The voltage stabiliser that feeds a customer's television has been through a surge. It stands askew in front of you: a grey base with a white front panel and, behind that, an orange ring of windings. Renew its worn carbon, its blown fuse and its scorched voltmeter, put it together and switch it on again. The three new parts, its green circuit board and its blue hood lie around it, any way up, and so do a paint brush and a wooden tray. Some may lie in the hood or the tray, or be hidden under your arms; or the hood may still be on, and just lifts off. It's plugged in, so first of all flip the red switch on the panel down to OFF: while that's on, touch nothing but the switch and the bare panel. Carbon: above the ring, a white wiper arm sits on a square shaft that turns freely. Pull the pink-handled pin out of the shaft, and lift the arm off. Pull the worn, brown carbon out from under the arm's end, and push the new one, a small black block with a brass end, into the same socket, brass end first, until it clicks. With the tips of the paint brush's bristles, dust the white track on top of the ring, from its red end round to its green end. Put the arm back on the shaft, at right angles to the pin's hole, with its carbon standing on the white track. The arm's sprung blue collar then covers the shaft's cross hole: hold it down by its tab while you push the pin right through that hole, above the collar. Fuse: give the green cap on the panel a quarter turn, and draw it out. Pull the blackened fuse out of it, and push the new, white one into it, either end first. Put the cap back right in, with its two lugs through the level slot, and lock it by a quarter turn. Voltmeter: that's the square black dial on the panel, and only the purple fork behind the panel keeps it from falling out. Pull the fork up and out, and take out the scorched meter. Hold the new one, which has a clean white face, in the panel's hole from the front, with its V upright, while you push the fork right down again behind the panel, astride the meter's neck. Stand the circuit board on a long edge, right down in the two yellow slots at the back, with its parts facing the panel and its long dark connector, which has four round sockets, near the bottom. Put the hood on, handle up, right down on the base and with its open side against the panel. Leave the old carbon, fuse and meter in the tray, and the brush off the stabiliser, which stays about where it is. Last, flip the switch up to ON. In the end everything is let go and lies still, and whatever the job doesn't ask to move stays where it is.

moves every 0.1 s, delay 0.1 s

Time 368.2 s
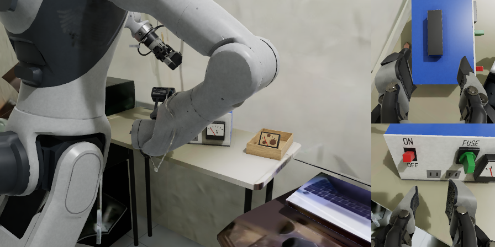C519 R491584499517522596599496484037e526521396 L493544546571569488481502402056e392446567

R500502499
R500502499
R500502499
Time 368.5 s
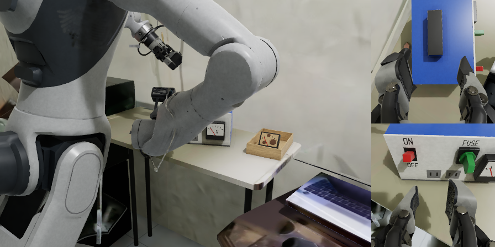C519 R491584499517522596599496484037e526521396 L493544546571569488481502402056e392446567

done
